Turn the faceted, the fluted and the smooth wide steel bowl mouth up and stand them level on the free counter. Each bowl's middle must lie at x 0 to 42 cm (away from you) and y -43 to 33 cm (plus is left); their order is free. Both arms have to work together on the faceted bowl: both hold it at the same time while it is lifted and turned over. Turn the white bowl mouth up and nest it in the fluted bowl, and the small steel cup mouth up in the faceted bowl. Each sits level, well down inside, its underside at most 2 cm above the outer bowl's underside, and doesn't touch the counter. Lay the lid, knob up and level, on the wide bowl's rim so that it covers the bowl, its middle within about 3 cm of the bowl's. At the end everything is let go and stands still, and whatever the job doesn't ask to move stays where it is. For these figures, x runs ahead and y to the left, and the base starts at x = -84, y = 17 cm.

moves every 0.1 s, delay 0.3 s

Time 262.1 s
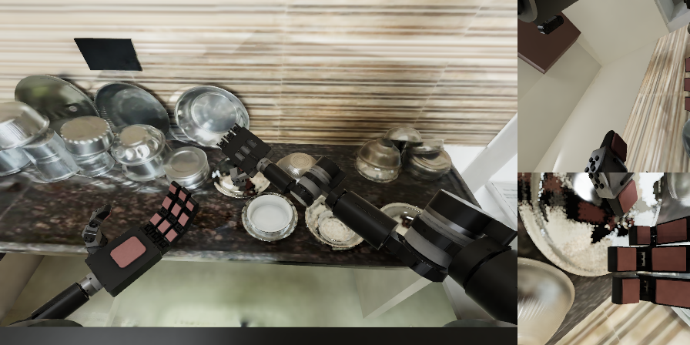C548 R482662400424565509508496600005e584620300 L421619327478461590403518484118e390645193 E500548

R499499499499500501505
R500499500500500500505
hold
hold
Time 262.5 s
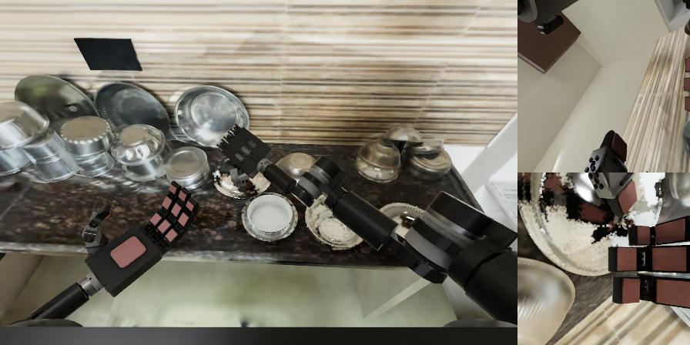C548 R482662400425565509508495600005e584621300 L421619327478461590403518484118e390645193 E500548

R500496500
R500492500
R500488500
R500486500
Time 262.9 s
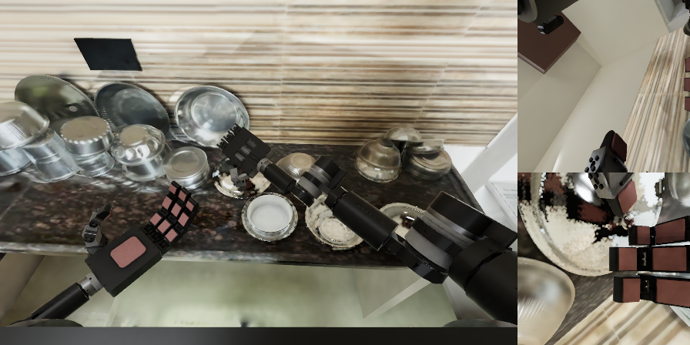C548 R482661400425565509508495600005e584621300 L421619327478461590403518484118e390645193 E500548

R500486500
R500486500
R500485499
R500485499
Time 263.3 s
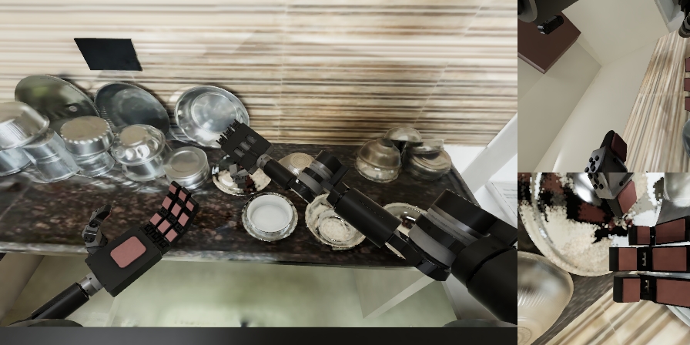C548 R482657400425565509508495600005e586620301 L421619327478461590403518484118e390645193 E500548

R500486500
R501486500
R501491500
R500491499
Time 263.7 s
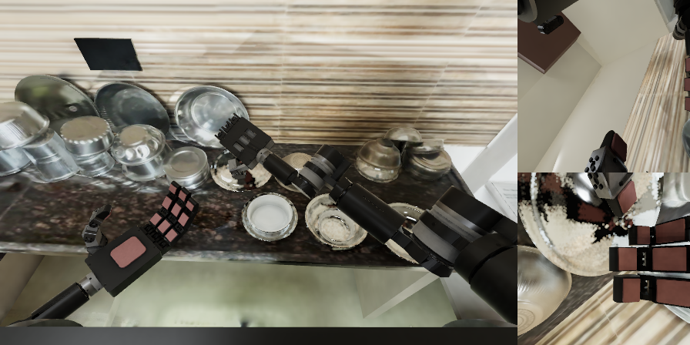C548 R482651399425565509508495600005e587619303 L421619327478461590403518484118e390645193 E500548

R500488498
R500486497
R500486497
R500485498
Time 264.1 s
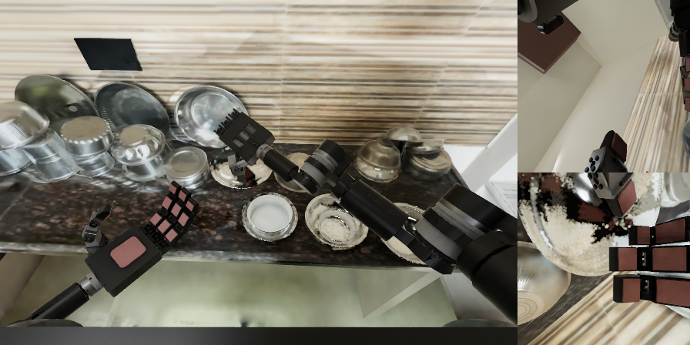C548 R482646399425565509508495600005e589618304 L421619327478461590403518484118e390645193 E500548

R500485498
R500486497
R500486497e499502498
R501490499e498503497
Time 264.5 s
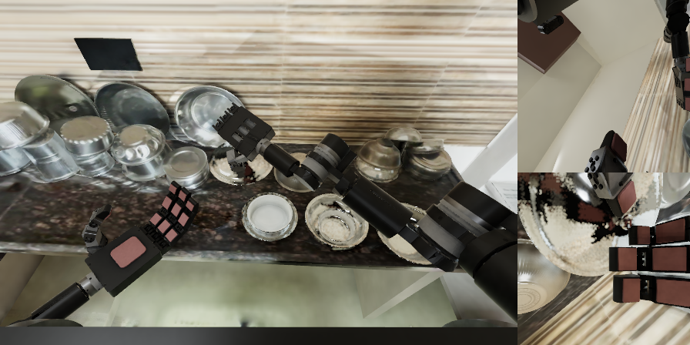C548 R482640398425565509508495600005e590617305 L421619327478461590403518484118e390645193 E500548

R500497499
hold
hold
hold
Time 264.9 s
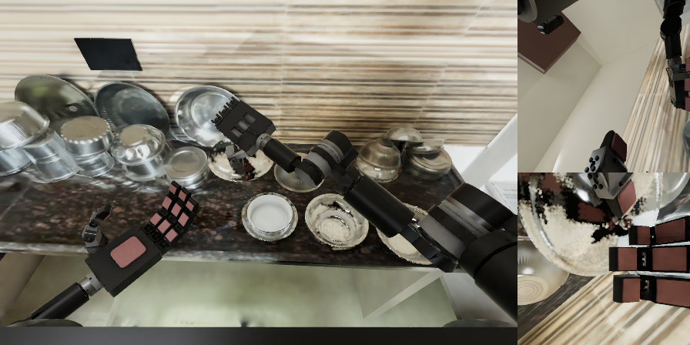C548 R482636397425565509508495600005e590617304 L421619327478461590403518484118e390645193 E500548

B497500500
B492500500
B487499500
B483499500
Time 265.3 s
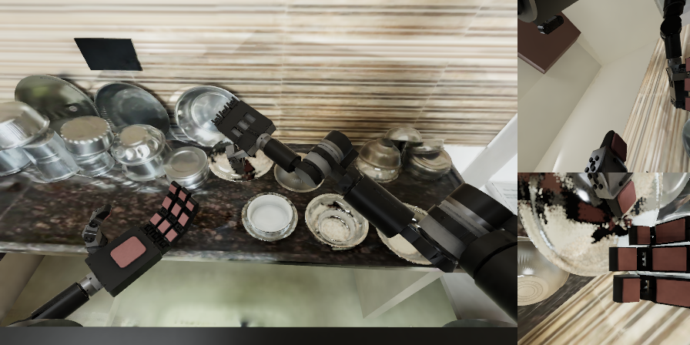C548 R482636397425565509508495600005e590617304 L421619326478461590403518484118e390645193 E500548

B481498500
B480497500
B479497500
B479496500
B478496500
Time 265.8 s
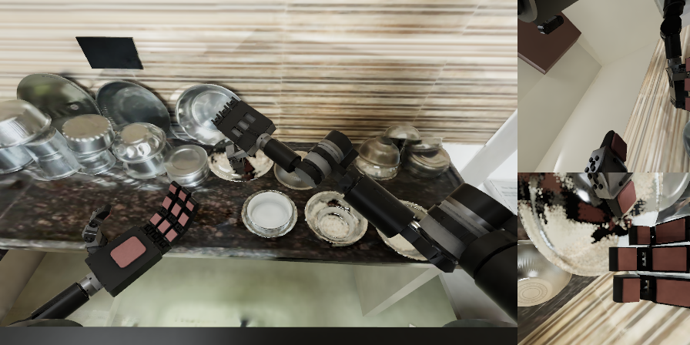C549 R481633396424565508507495600005e590615305 L422617325477461589403518483118e392643191 E500548

B478496500
B478496500
B479496500
B479496500
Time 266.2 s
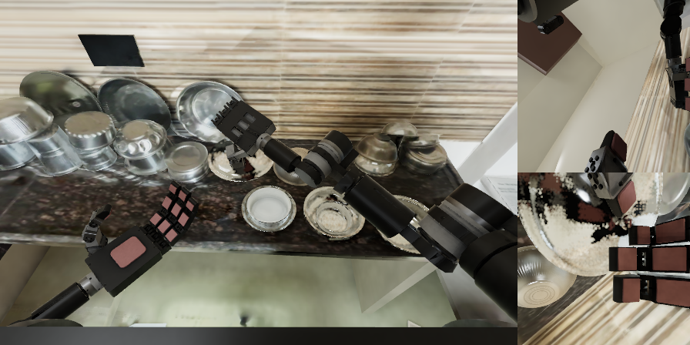C548 R481637399425565510509495599005e588619306 L420620329479461590403518485118e387646196 E500548

B479496500
B479496500
B479496500
B479496500
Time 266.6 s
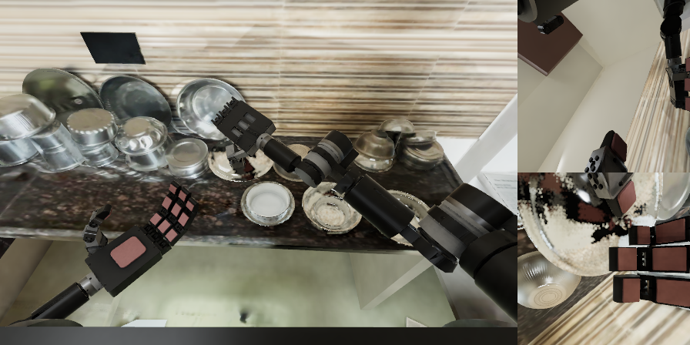C548 R484634402424565509507495600005e593616310 L424618331478461590403518484118e393644198 E500548

B479496500
B479496500
B478495500
B478495500
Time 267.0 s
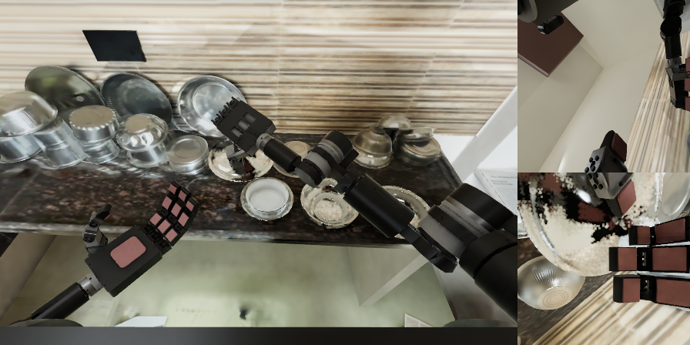C548 R482637398425565509508495600005e590618306 L421620328478461590403518484118e389646195 E500548

B478495500
B478496500
B479496500
B479496500
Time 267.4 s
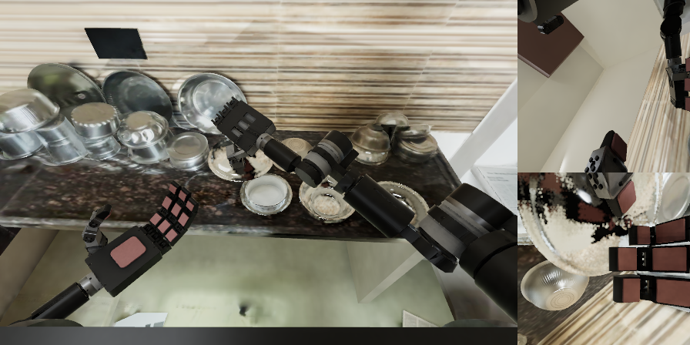C548 R485637400425565510509495599005e591619306 L423621330480461590403518486118e390647197 E500548

B479496500
B479496500
B479496500
B479496500
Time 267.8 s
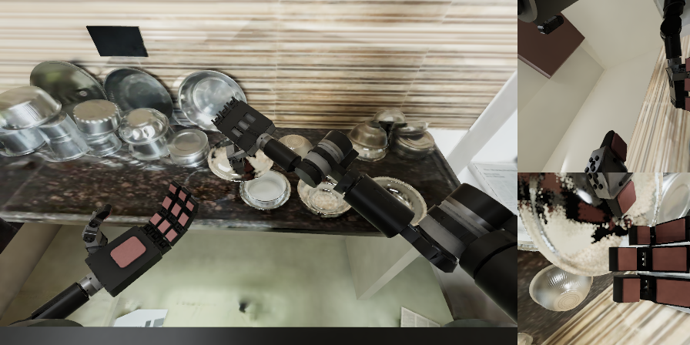C548 R481634401425565509508495600005e589616309 L421617330478461590403518484118e390643197 E500548

B479496500
B479496500
B478496500
B478496500
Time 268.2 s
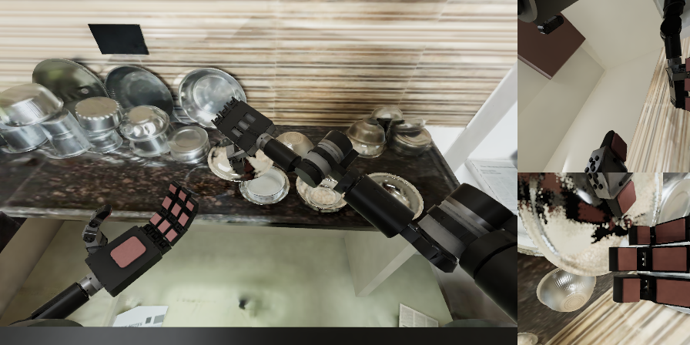C549 R476634399424565509507495600005e584616307 L416617328478461590403518484118e385643194 E500548

B478496500
B478496500
B484496500
B489497500
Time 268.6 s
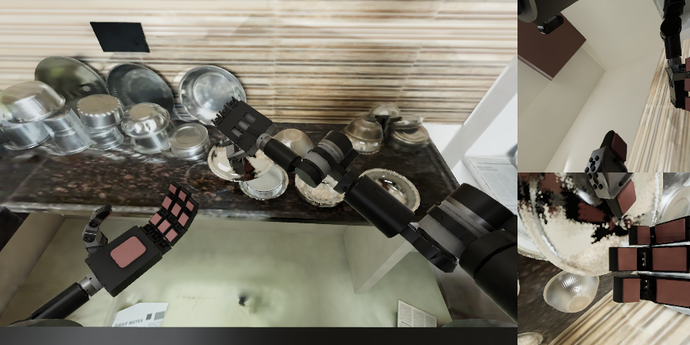C549 R481638400425565510508495600005e589620307 L421622330479461590403518485118e389648197 E500548

B493497500
hold
hold
hold
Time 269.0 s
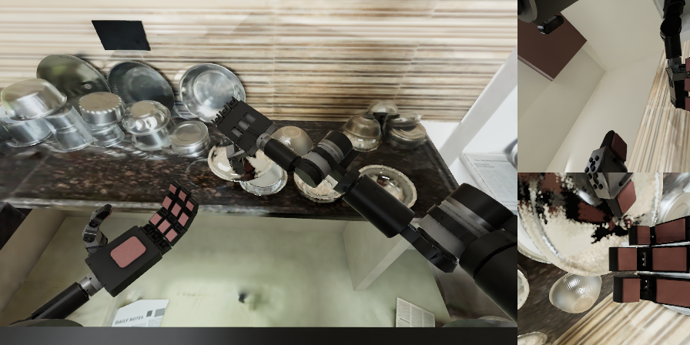C548 R480639399425565509508495600005e588621306 L419623329479461590403518484118e387649196 E500548

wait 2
R501500498499501501500e499504496
R504499493498501503500e502511491
R510497488497501505500e506519485
R521494486496503507500e509527478
R535491488495506509500e512532472
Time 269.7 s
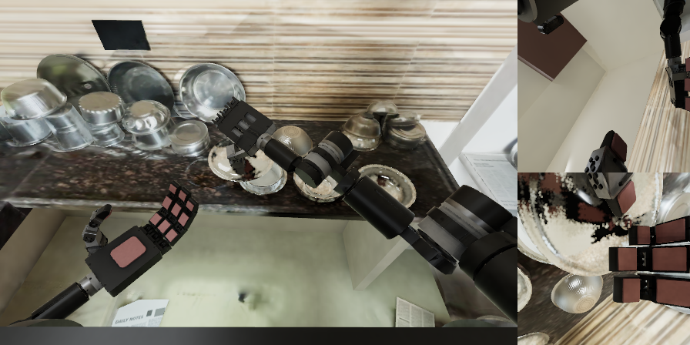C548 R480639398424564510509496600005e588623305 L419623329479461590403518484118e387649196 E500548

R553490492496508508500e515534466
R572491496497510507500e517536459
R592496499497513506500e519535454
R609501499499516503500e521532451
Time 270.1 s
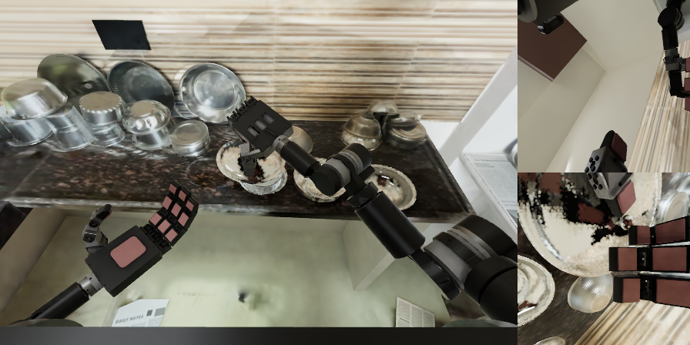C548 R492635393419557511515502599005e592634295 L419623329479461590403518484118e387649196 E500548

R621506494500518500500e522528449
R626510487500519496500e522523450
R624511481500518493500e521518453
R612510476500516492500e519513458
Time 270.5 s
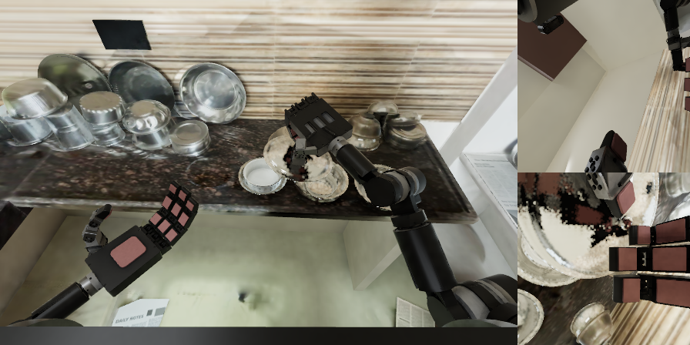C548 R534633392420553528535504594005e600648276 L419623329479461590403518484118e387649196 E500548

R593508474499514492500e516509464
R569506477499510492500e512505474
R540503486500506495500e507503484
R514501494e503501494
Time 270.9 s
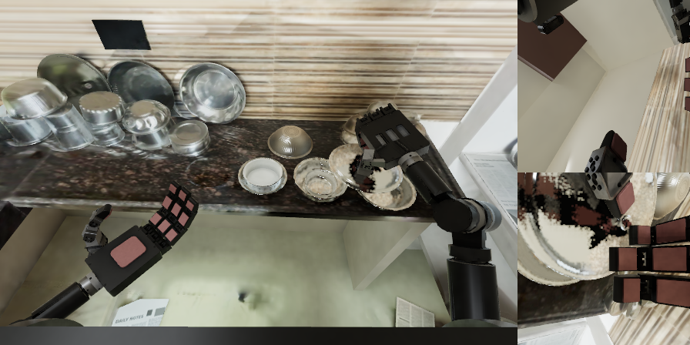C548 R583636384435561546558499582005e608655257 L419623329479461590403518485118e387649196 E500549

R502500499
hold
hold
hold
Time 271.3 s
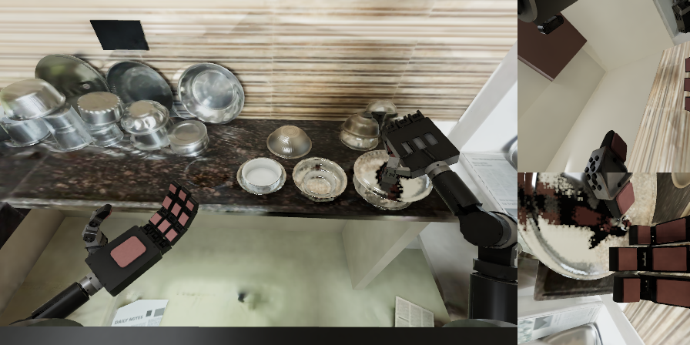C548 R598637379443564551563495577005e611656250 L419623329479461590403518484118e387649196 E500549

R500506499502499502500
R499512498504499504500
R500515497504500504500
R499515497504500504500
R499516497504500504500
R500515497504500503500
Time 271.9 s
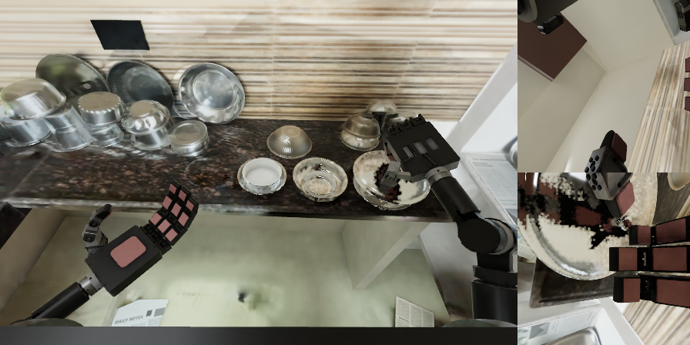C548 R598640379440560553563495577005e616657246 L419623329479461590403518484118e387649196 E500549

R500512498
R500509499
R500507500
R500508500
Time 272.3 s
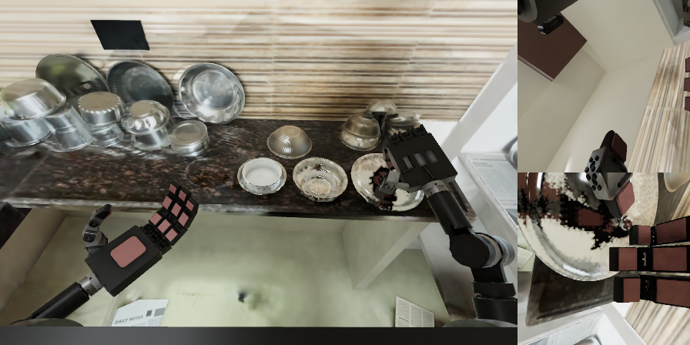C548 R598645378437553557564493577005e623657240 L419623329479461590403518484118e387649196 E500549

R499508499
R499507499
R500504500500500500515
R500500500500500500515
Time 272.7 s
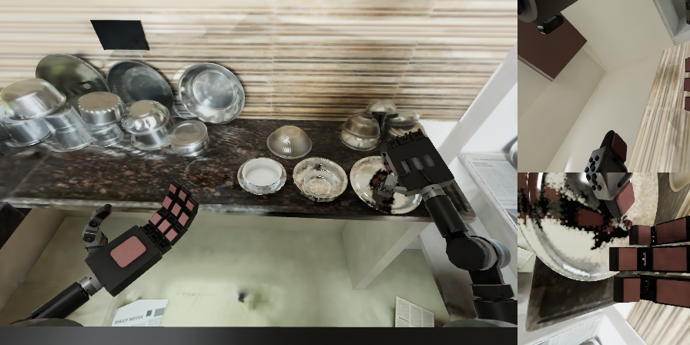C548 R598649378437553557564493577005e625657238 L419623329479461590403518484118e387649196 E500549

R499498499500500501518
R499498499500500501513
R499494499500500500510
R499489499500500500505
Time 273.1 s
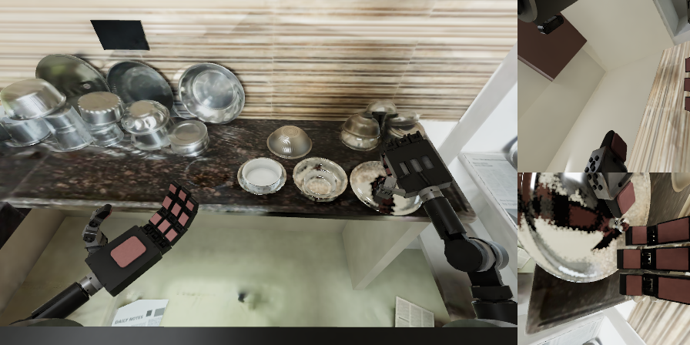C548 R597650377437553557564493577025e626657238 L419623329479461590403518484118e387649196 E500549

R499486499500500500508
R500486499500500500507
R500486500
R500486500
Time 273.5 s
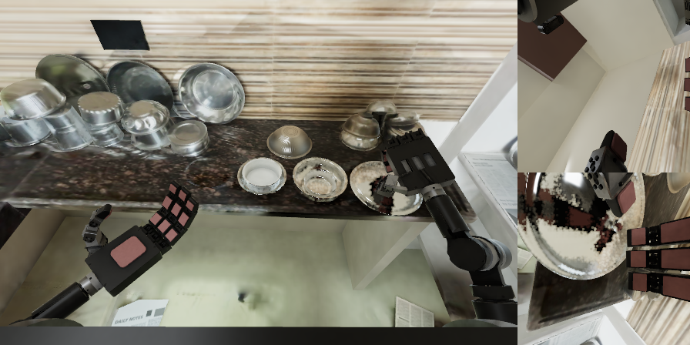C548 R597646377437553557564493577042e623657238 L419623329479461590403518484118e387649196 E500549

R499485500
R499485499
R500492500
R499492499500500500525
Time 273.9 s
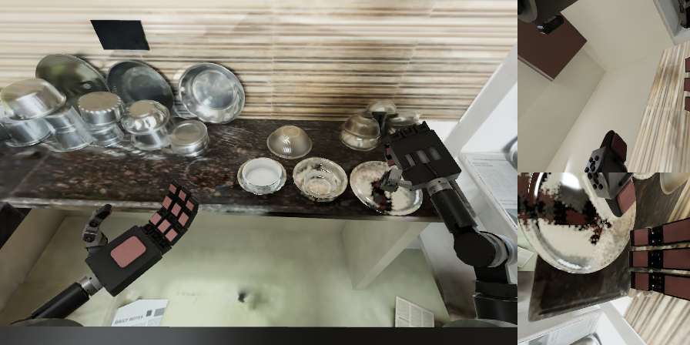C548 R597641377437553557564493577046e619657240 L419623329479461590403518484118e387649196 E500549

R497489497500500500525
R497486496501500500508
R497487496
R497487496
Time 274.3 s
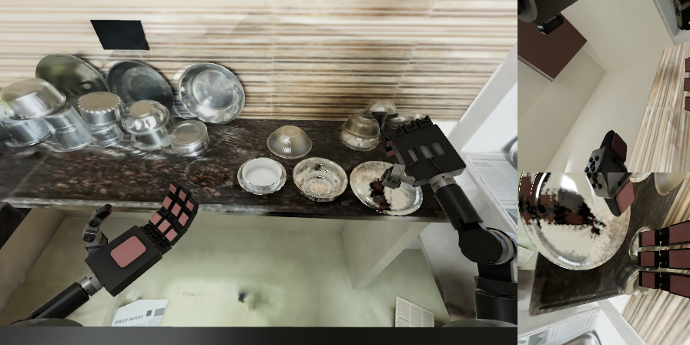C548 R596636376437553557564493577067e616657242 L419623329479461590403518484118e387649196 E500549

R497486496
R497486496
R498491498
R500497500
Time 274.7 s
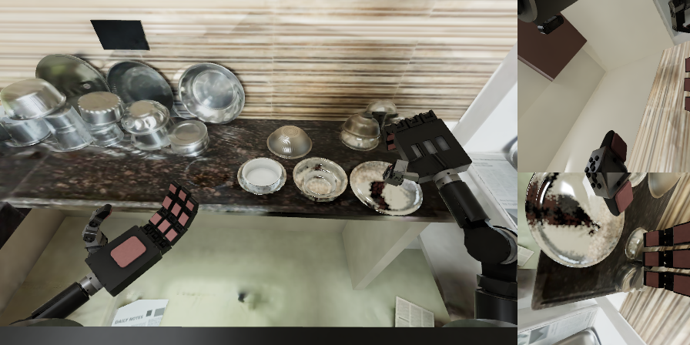C548 R595631374437553557563493577070e612657243 L419623329479461590403518484118e387649196 E500549

hold
hold
hold
hold
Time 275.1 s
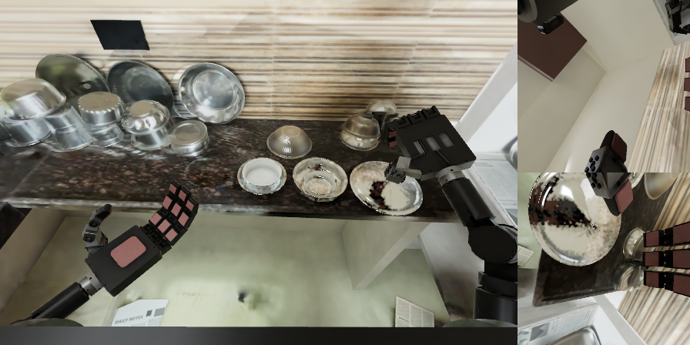C548 R595628373437553557563493577070e610657244 L419623329479461590403518484118e387649196 E500549

hold
hold
hold
hold
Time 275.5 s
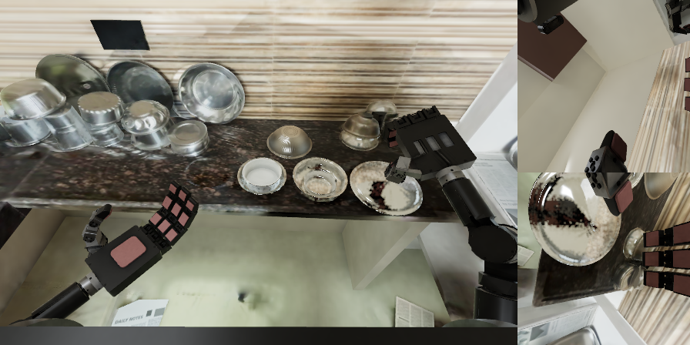C548 R595628373437553557563493577070e610657244 L419623329479461590403518484118e387649196 E500549

hold
hold
hold
hold
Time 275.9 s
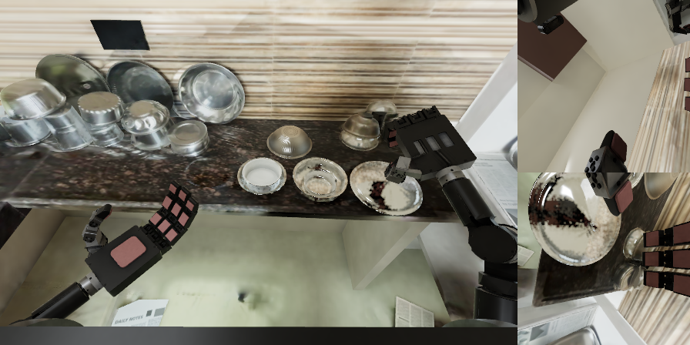C548 R595628373437553557563493577070e610657244 L419623329479461590403518484118e387649196 E500549

hold
hold
hold
hold
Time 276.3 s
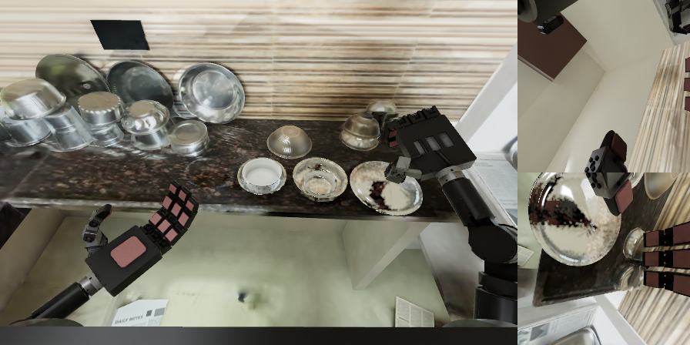C548 R595628373437553557563493577070e610657244 L419623329479461590403518484118e387649196 E500549

done
